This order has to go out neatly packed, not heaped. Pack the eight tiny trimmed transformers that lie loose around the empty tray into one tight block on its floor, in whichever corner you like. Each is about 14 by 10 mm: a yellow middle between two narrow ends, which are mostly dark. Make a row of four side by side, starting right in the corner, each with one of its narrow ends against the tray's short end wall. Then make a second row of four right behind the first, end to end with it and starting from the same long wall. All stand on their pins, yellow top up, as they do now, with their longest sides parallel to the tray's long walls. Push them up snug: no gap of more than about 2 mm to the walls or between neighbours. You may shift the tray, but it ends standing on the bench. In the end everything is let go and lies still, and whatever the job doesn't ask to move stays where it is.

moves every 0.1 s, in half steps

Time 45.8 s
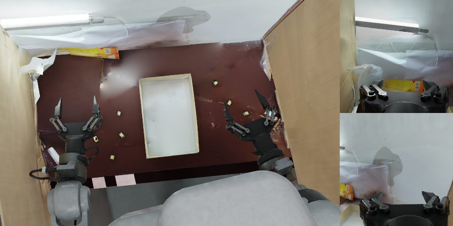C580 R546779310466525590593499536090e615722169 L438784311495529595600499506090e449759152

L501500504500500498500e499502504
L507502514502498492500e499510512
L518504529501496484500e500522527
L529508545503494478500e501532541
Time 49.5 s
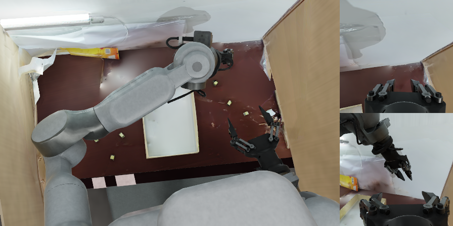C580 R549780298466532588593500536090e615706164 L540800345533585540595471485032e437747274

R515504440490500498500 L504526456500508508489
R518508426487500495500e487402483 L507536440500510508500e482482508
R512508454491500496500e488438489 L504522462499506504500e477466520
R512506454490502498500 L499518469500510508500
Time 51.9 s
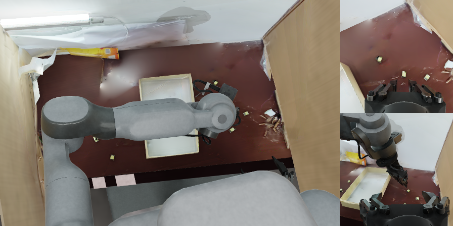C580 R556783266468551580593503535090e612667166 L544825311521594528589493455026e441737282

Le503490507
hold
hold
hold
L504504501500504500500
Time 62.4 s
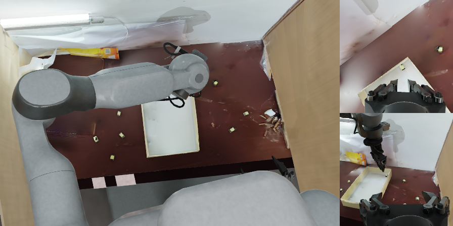C580 R556783266468551580593503535090e612667166 L507820325495598518583514447024e435707291

L472488471494538507500
L469488473494538507500
L463490471495538505500
L462492469497538505500
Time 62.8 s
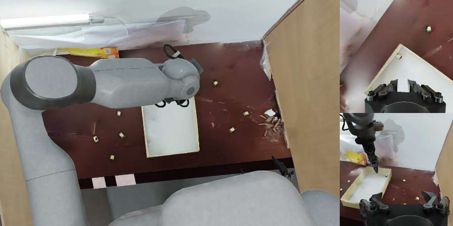C580 R556783266468551580593503535090e612667166 L501818319496599516565514425024e439687294

L463494463495540505500
L466494460493540505500e505448495
L463494465495538503500
L465496462495538503500
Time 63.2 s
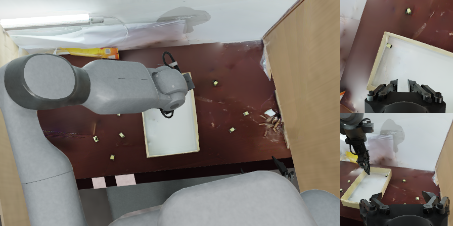C580 R556783266468551580593503535090e612667166 L494817312498599513539513409024e439678293

L464496459493536503500e502458492
L467496462493536503500e508456492
L464496468495538503500
L465496464493538503500
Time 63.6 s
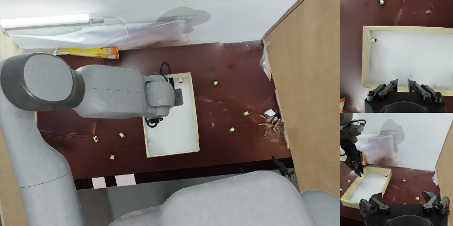C580 R556783266468551580593503535090e612667166 L487817305500600510512510401024e439671291

L465496464491538502500
L467498466494538501500
L465498466494536501500e483486492
L465498464491536502500e475492491
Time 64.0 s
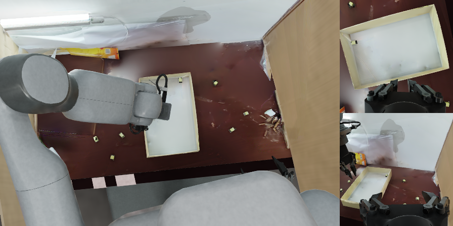C580 R556783266468551580593503535090e612667166 L481817299501600505483505402024e438666290

L466500468492536500500
L468500468492536500500
L464500470491536502500e472496490
L466500470492538500500e459504489
